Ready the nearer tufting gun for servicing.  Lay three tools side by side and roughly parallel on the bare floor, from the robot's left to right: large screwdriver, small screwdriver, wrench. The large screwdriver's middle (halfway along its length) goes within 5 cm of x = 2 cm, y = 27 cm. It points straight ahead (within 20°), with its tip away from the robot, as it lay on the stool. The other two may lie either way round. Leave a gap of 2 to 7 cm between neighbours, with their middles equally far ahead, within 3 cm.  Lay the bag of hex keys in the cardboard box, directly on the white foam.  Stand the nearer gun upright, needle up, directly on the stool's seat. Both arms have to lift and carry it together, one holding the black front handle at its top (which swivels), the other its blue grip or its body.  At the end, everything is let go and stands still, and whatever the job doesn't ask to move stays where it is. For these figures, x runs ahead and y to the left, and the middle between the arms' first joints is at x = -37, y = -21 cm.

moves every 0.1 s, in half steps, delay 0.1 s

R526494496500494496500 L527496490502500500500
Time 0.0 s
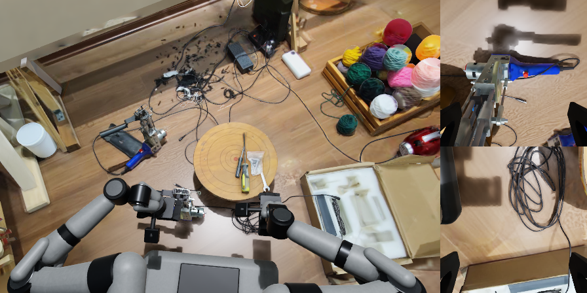C565 R537764306500600503507497600089e589678247 L451765310505600498401505509089e384709257

R547488492499486494500 L554494479506498499500
R591478488501478486500 L600488467510498499494e513476531
R615474484500472482500 L622486466514498499494e523436560
R633470481500472480500e486424411 L639476488520498500492e548490574
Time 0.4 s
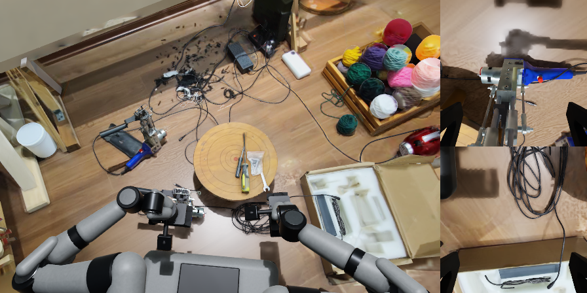C565 R548762305505600504495496600089e589671239 L463767304504600499400504508085e387711260

R635468480500470480500e481436415 L650466515526498502495e579558578
R631462487504470480500 L660474518520500496493
R626460491504470480500 L648488521516498497495
R601472487501478484500 L645494530516496499492
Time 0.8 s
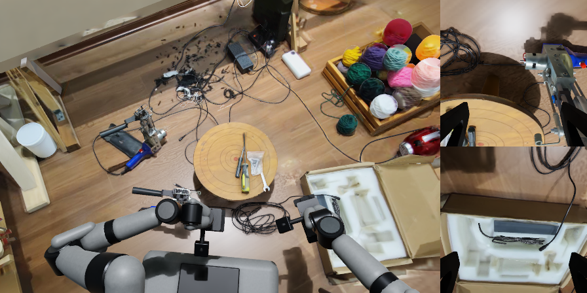C565 R574756301517598506473499596089e586660224 L490763305503599513400502507075e401716274

R578476491501482488500 L644490536516498499495e622488588
R536486499502488496500 L627494571518498500492e617482576
R510494501 L614500593520498498495
R498498504 L586512609518498498492
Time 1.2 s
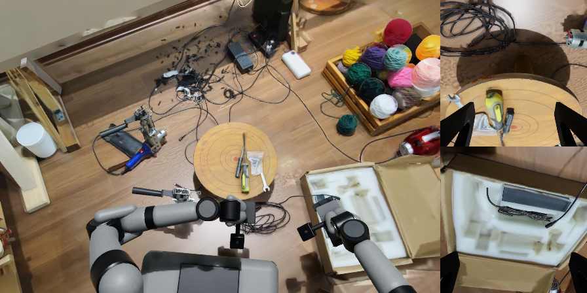C565 R587753299523597508464501593089e585657218 L515764315501597524400500504065e422716289

R496498502 L564516615514500499500e577468538
R496498502 L543512603512498499495e559456531
R496498502 L531506582510498499500
R496498504 L527502532
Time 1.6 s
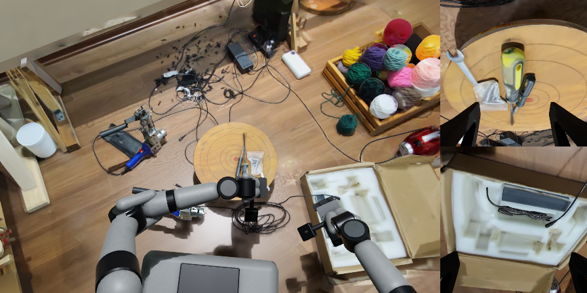C565 R587753299523597508464501593089e585657218 L524768337499594534400499501057e436712296

R496498502 L517498507
R496498504 L506498499
R496498504 L506496499
R496498504 L506498499
R496498504 L506498499
R498498502 L506498499
L506498499
L508498497
L506498499
L502498500
L504498500
hold
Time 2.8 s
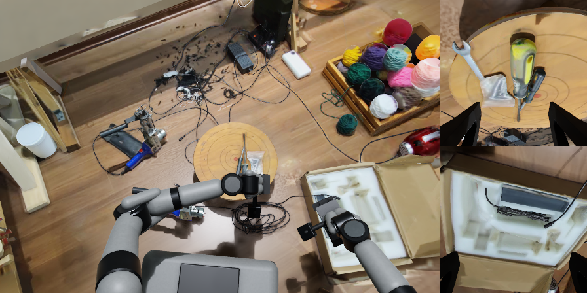C565 R587753299522597508463501593089e585657218 L526769340500594534400499502056e439712296

hold
L504498498
L504498498
hold
L499522510
L494544521
L486570529500496502500
L482582530
L488576523498496500500e520514496
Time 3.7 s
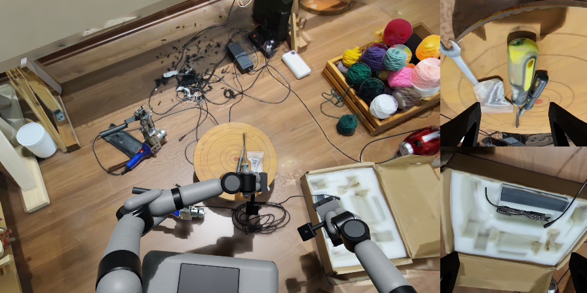C565 R587753299522597508463500593089e585657218 L526775344501593536400500502056e440713296

L495566514
L501548508
L504534504
L504528498
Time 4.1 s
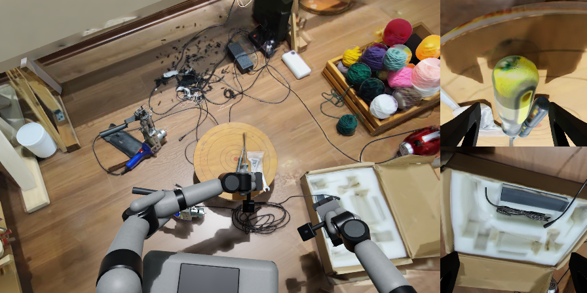C565 R587753299522597508463500593089e585657218 L523788349500594535400500500056e444716295

L502528498
L500520498
L500512496
L502504496
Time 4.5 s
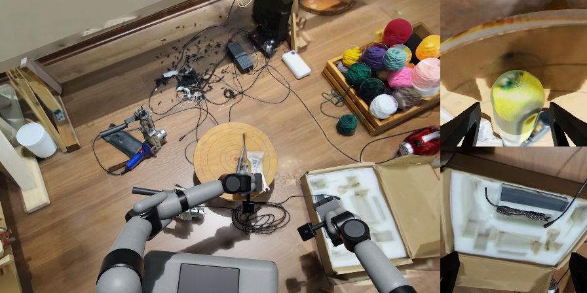C565 R587753299522597508463500593089e585657218 L524792349500594535400500500056e445718295

L502504496
L500504496
L500504496
L500504496
L500504496
L500504496
L500504496
L500504498
hold
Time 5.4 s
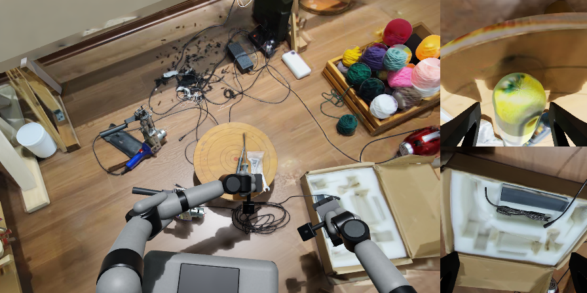C565 R587753299522597508463500593089e585657218 L524792349500594535400500500056e445718295

hold
hold
L500502500500500500460
L500500500500500500460
L500500500500500500460
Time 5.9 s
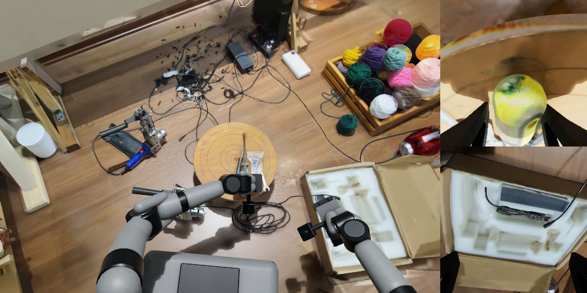C565 R587753299522597508463500593089e585657218 L524792349500594535400500500037e445718295

L498500500500500502470
L500500500500500502470
L500500500500500500470
L498472500
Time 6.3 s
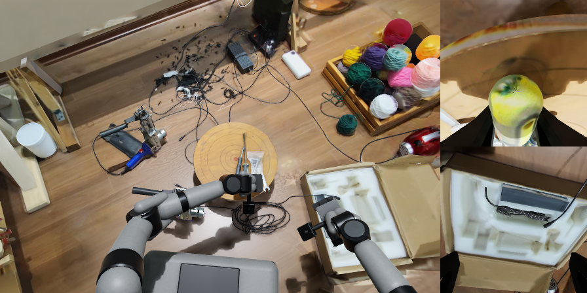C565 R587753299522597508463500593089e585657218 L524792349500594535400500500032e445717295

L494442499
L488396495
L482364496
L474348496504500500490
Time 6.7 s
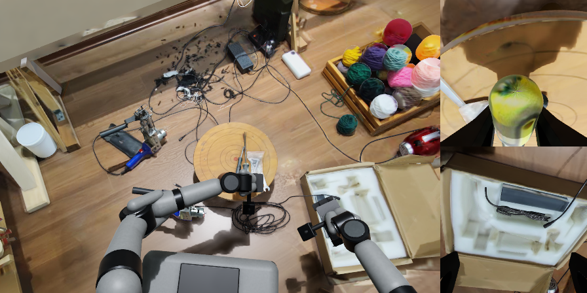C565 R587753299522597508463500593089e585657218 L523781345500594533400500501032e440713296

L465352495
L443366485502500502490
L426376476e419404491
L395406469e397396473
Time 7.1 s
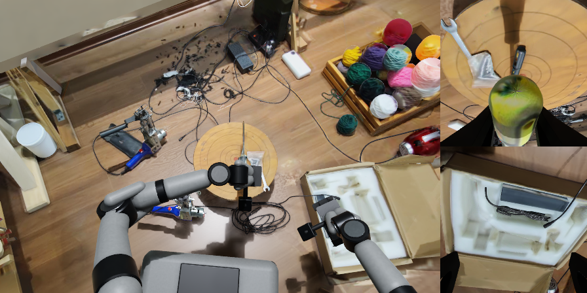C565 R587753299522597508463500593089e585657218 L517754341502594533400501503032e428701296

L377424466504498504490
L368448455
L364458453
L362462456502500502490e397408394
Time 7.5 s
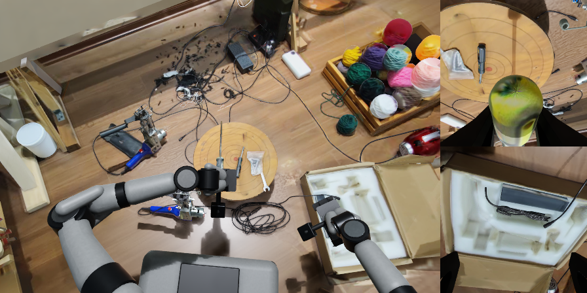C565 R587753299522597508463500593089e585657218 L494741332501594533400500503032e408684286

L364464455e411400379
L361476452
L363486445502500500490
L359502448
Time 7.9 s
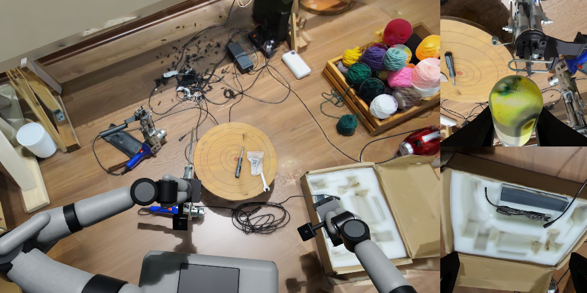C565 R587753299522597508463500593089e585657218 L469736322502594534400501505032e392668263

L355508452
L358520456
L362528458500498502490
L364538461
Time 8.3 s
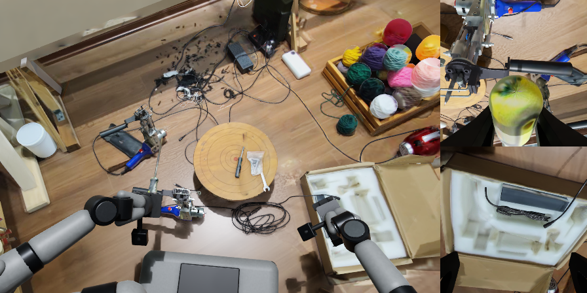C565 R587753299522597508463500593089e585657218 L442739313503594535400501506032e388656238

L365542467500500502490
L361546472e514496449
L363548472e509502463
L374548485
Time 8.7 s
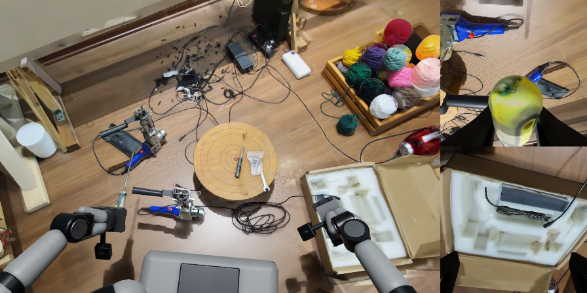C565 R587753299522597508463500593089e585657218 L415750304503595532400501507032e391652226

L384550500506502501490
L388582485
L396598485
L420606503
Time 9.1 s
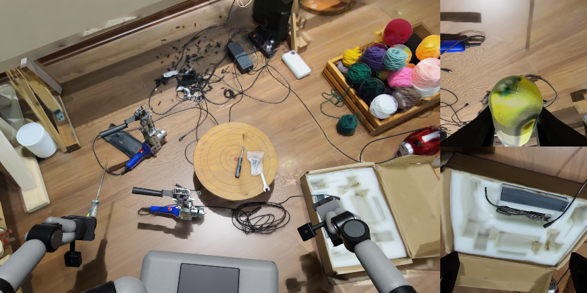C565 R587753299522597508463500593089e585657218 L390763301501594534400499507032e390655229

L430616506502504500490
L445628511
L455632512
L466636521
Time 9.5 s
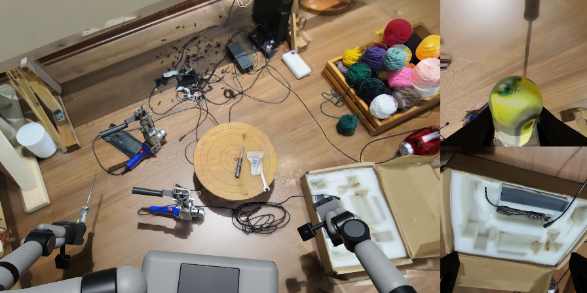C565 R587753299522597508463500593089e585657218 L375786302501594534400498508032e386668243

L470634531
L487632537
L503632534
L514604527
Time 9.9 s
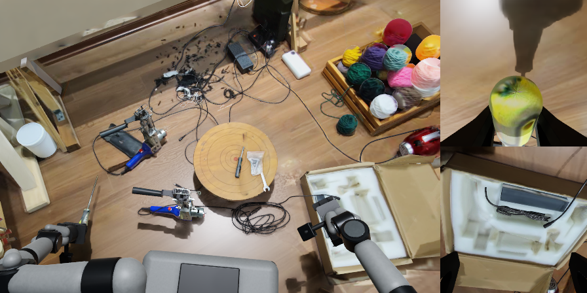C565 R587753299522597509463500593089e585657218 L367812307501594534400498508032e385690257

L518578519e513584511
L509544509e504550500
L496528502
L492518495
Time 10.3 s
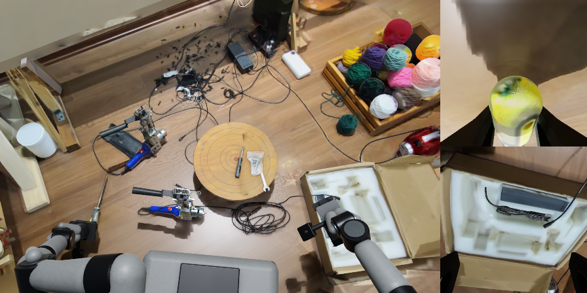C565 R587753299522597509463500593089e585657218 L370826311503594535400500509032e388705261

L496514502
L503504510
L501498512
L497494508
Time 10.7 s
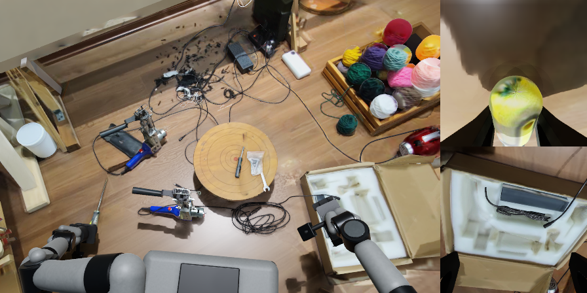C565 R587753299522597509463500593089e585657218 L369829310502594534400499509032e389708261

L497494508
L497496508
L499496510
L497496508
L497494508
L497494508
L497494508
L499496510
L499496510
L499496508
L497496506
L497496506
L499496506
L497496506
L499496506
L499496506
L499496506
L499498506
L499498506
L499498506
L496496504
L496496504
L498498502
hold
L500498502500498500525
L498498502500498500525
L500500502500500500523
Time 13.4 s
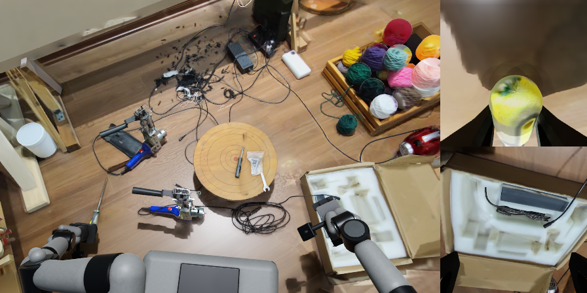C565 R587753299522597509463500593089e585657218 L369829310502594534400499509041e389708261

L500500504500500500506
hold
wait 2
L500482500
L500464502
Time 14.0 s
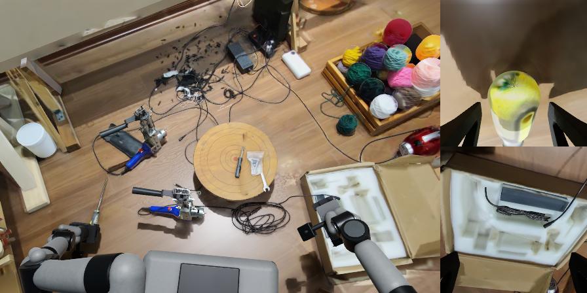C565 R587753299522597509463500593089e585657218 L369829310502594534400499509055e389708261

L497434494
L489416485
L508396477
L528382476
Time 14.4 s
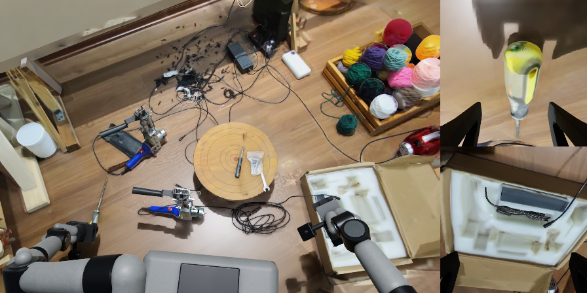C565 R587753299522597509463500593089e585657218 L371819309504594534401501510055e386697258

L571390484
L592404494502500502500
L606416495
L612420494
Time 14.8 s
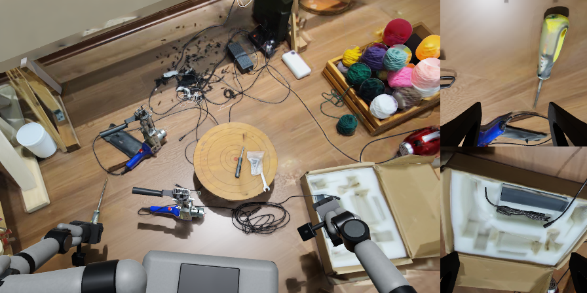C565 R587753299522597509463500593089e585657218 L386796305503594534401500510055e384675249

L610424493502500500500
L610428493
L616434492500502500496
L622438494
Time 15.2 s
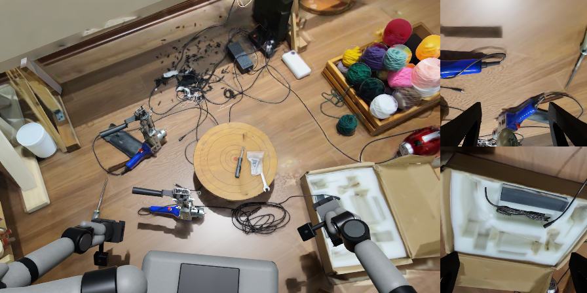C565 R587753299522597509463500593089e585657218 L407784304504594535401500511055e386666243

L624444493
L628448493500502500500
L634456493
L638460494
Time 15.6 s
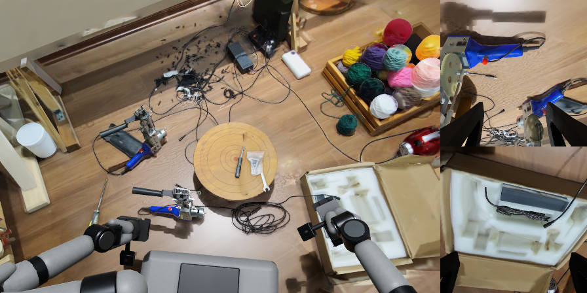C565 R587753299522597509463500593089e585657218 L433772303503594535401499512052e386665243

L640464496500504498500
L641464502
L645466508502504498495
L647472506500504498495
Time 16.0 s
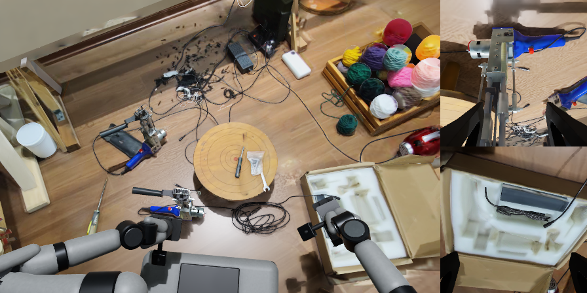C565 R587753299522597509463500593089e585657218 L459765304503594534401498513051e388673255

L649480509500506496500e560564619
L648490511498506496500e580562620
L633496533
L636496543
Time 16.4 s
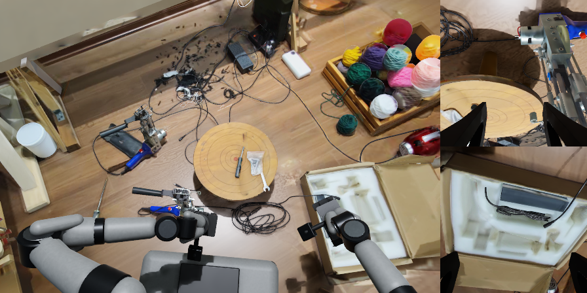C565 R587753299522597509463500593089e585657218 L487762307505594534401499516046e399686276

L614506569500502498500
L596512586498504500500
L564516611498504500495
L546520617498504500495
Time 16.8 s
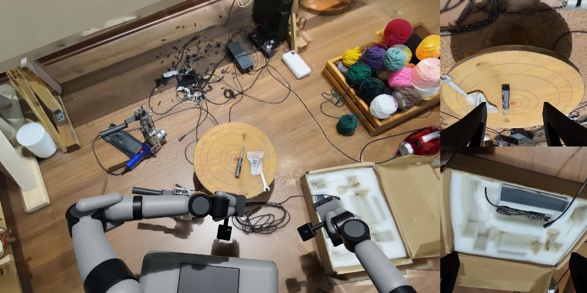C565 R587753299522597509463500593089e585657218 L506763321505593536401499517046e415695291

L538520617
L534520618
L534514591
L530510568498504498500
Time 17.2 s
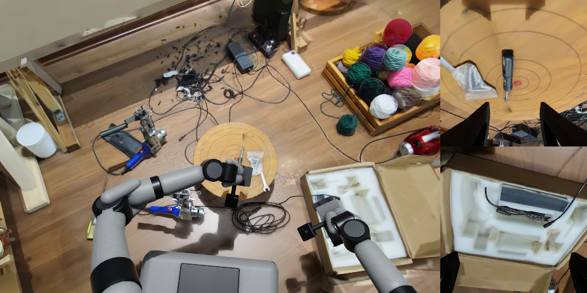C565 R587753299522597509463500593089e585657218 L513767350504594535401498517041e430698297

L518508529
L511502507
L506500496
L502502496
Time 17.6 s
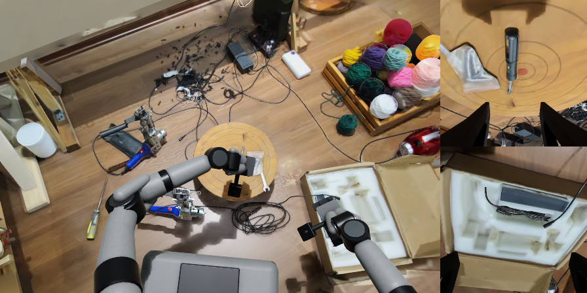C565 R587753299522597509463500593089e585657218 L516768356505594534402499518041e437699299

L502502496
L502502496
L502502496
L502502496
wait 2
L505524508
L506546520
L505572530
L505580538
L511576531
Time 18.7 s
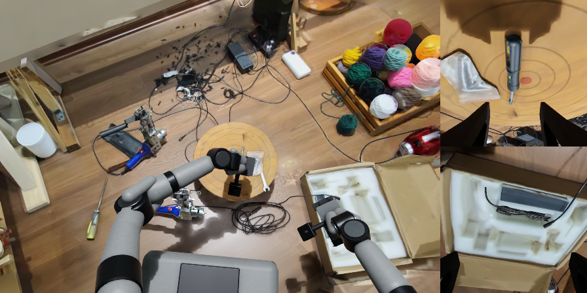C565 R587753299522597509463500593089e585657218 L516777361506594535402499519041e443703299

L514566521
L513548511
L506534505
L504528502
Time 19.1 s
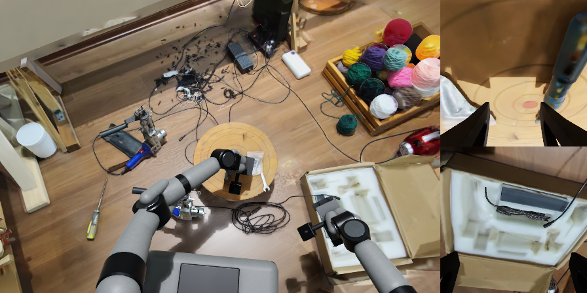C565 R587753299522597509463500593089e585657218 L518789365506594534402499520041e453707299

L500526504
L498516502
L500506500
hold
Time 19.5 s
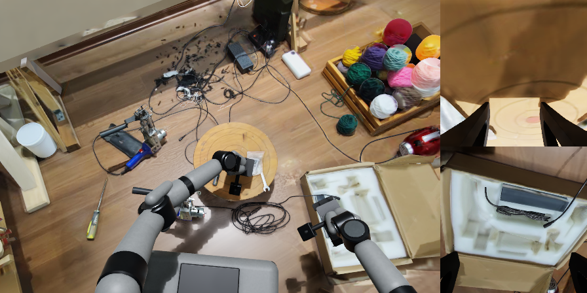C565 R587753299522597509463500593089e585657218 L518793366506594534402499520041e456708298

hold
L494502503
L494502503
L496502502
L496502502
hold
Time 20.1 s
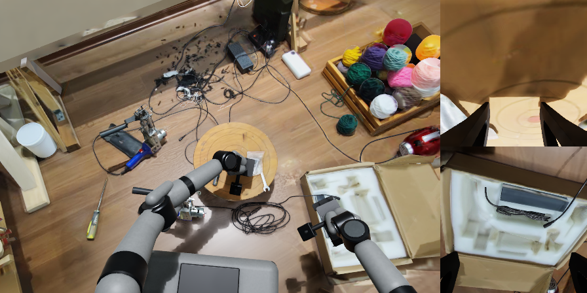C565 R587753299522597509463500593089e585657218 L519793366506594534402499520041e456708298

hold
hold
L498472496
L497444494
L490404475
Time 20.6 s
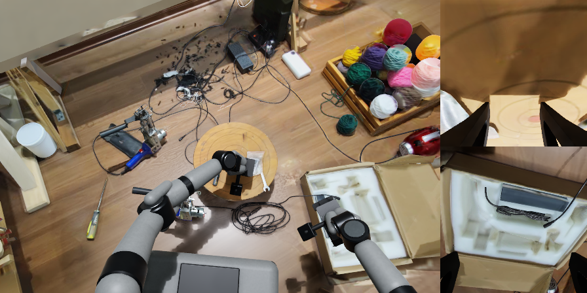C565 R587753299522597509463500593089e585657218 L519793365507594533402500519041e455708298

L482384457
L478402458
L474426474
L477466488
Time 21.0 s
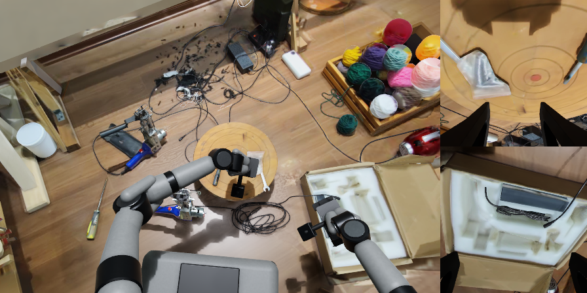C565 R587753299522597509463500593089e585657218 L519770357508594533402501521041e441702299

L485492493e484502497
L494502499e494508499
L498502496
hold
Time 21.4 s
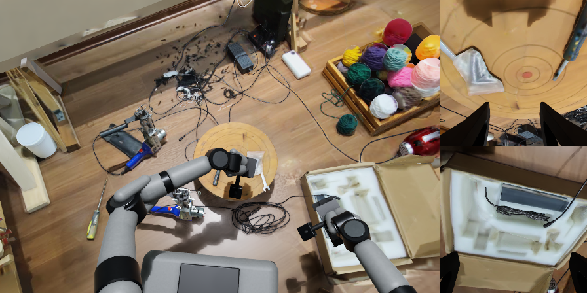C565 R587753299522597509463500593089e585657218 L517768355507594533402500520041e437701299

hold
hold
hold
hold
hold
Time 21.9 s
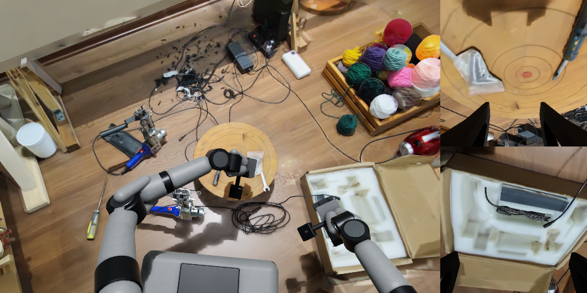C565 R587753299522597509463500593089e585657218 L517768355506594534402500520041e437700299

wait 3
L473504490
L446508481500496500500
L407526472500492500500
L384542464498492502500
